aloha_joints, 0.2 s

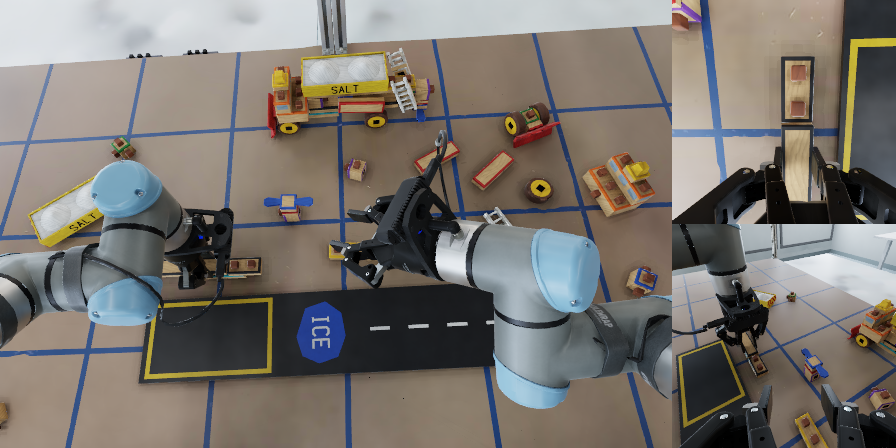R joints 95 -88 138 -182 -48 -38, 440 -17 216, 41 71 -57, 87 -50 0, 51. L joints -88 -101 -126 -42 90 91, 457 254 40, 0 0 -100, -100 1 0, 32. Camera 197 -27 807, 40 4 -92, -3 -100 -6
[-1.544, -1.766, -2.194, -0.741, 1.579, 1.596, 0.36, 1.664, -1.539, 2.416, -3.168, -0.831, -0.669, 0.58]

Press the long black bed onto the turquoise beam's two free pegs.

[-1.548, -1.775, -2.195, -0.730, 1.585, 1.592, 0.00, 1.664, -1.539, 2.416, -3.168, -0.831, -0.669, 0.58]
